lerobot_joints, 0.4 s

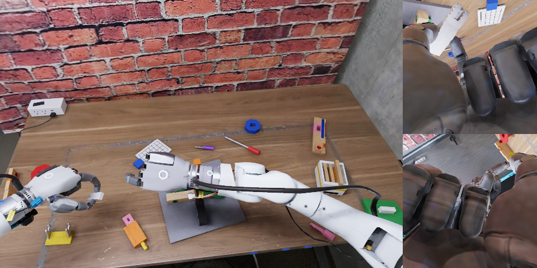R joints -29 -37 -48 -119 -83 22 -3, 444 167 244, 62 47 -63, -14 -72 -68, 27, tips -57 -147 230, -54 -182 230, -26 -147 132, -5 -150 127, 11 -158 120. L joints 74 62 -14 -90 18 -51 -14, 450 302 173, 11 -34 -93, 94 -27 21, 18, tips -70 155 214, -69 181 215, -34 149 119, -14 153 120, 4 157 115. Camera 41 66 873, 64 -10 -76, -15 -99 0
{"right_j1.pos": -29.2, "right_j2.pos": -36.9, "right_j3.pos": -47.9, "right_j4.pos": -119.4, "right_j5.pos": -82.6, "right_j6.pos": 22.2, "right_j7.pos": -3.2, "right_grip.pos": 29, "right_thumb_x.pos": -56.8, "right_thumb_y.pos": -147.4, "right_thumb_z.pos": 229.9, "right_index_x.pos": -54.4, "right_index_y.pos": -182.1, "right_index_z.pos": 230.3, "right_middle_x.pos": -26.2, "right_middle_y.pos": -147.2, "right_middle_z.pos": 132.5, "right_ring_x.pos": -5.1, "right_ring_y.pos": -150.0, "right_ring_z.pos": 127.0, "right_little_x.pos": 11.4, "right_little_y.pos": -158.2, "right_little_z.pos": 120.4, "left_j1.pos": 74.3, "left_j2.pos": 61.8, "left_j3.pos": -14.0, "left_j4.pos": -89.9, "left_j5.pos": 17.9, "left_j6.pos": -50.5, "left_j7.pos": -13.6, "left_grip.pos": 19, "left_thumb_x.pos": -69.5, "left_thumb_y.pos": 154.8, "left_thumb_z.pos": 214.4, "left_index_x.pos": -69.4, "left_index_y.pos": 180.7, "left_index_z.pos": 215.3, "left_middle_x.pos": -33.8, "left_middle_y.pos": 149.3, "left_middle_z.pos": 119.4, "left_ring_x.pos": -14.3, "left_ring_y.pos": 153.1, "left_ring_z.pos": 119.5, "left_little_x.pos": 3.8, "left_little_y.pos": 157.1, "left_little_z.pos": 114.7}

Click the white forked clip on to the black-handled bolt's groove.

{"right_j1.pos": -29.3, "right_j2.pos": -36.8, "right_j3.pos": -47.9, "right_j4.pos": -119.4, "right_j5.pos": -82.6, "right_j6.pos": 22.1, "right_j7.pos": -3.2, "right_grip.pos": 27, "right_thumb_x.pos": -57.3, "right_thumb_y.pos": -146.5, "right_thumb_z.pos": 230.2, "right_index_x.pos": -54.2, "right_index_y.pos": -181.6, "right_index_z.pos": 230.1, "right_middle_x.pos": -26.2, "right_middle_y.pos": -147.2, "right_middle_z.pos": 132.4, "right_ring_x.pos": -5.1, "right_ring_y.pos": -149.9, "right_ring_z.pos": 127.1, "right_little_x.pos": 11.4, "right_little_y.pos": -158.2, "right_little_z.pos": 120.4, "left_j1.pos": 67.6, "left_j2.pos": 61.7, "left_j3.pos": -6.1, "left_j4.pos": -91.7, "left_j5.pos": 11.2, "left_j6.pos": -48.1, "left_j7.pos": -16.2, "left_grip.pos": 0, "left_thumb_x.pos": -69.5, "left_thumb_y.pos": 154.8, "left_thumb_z.pos": 214.4, "left_index_x.pos": -69.3, "left_index_y.pos": 180.7, "left_index_z.pos": 215.3, "left_middle_x.pos": -33.8, "left_middle_y.pos": 149.2, "left_middle_z.pos": 119.5, "left_ring_x.pos": -14.3, "left_ring_y.pos": 153.1, "left_ring_z.pos": 119.5, "left_little_x.pos": 3.8, "left_little_y.pos": 157.2, "left_little_z.pos": 114.6}
